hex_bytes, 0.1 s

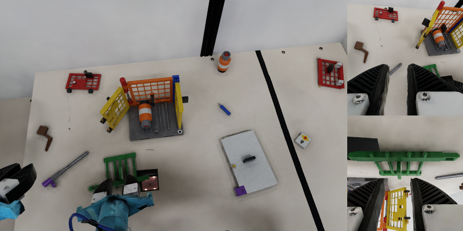R -139 627 100, -12 72 68, -98 2 -19, 33. L -302 483 99, 24 62 75, 96 -25 -11, 20. Camera 686, 0 91 42, 100 0 0

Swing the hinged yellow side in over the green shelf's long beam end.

7FD7FE84C7ED8027FDC14800800800800800800CA9
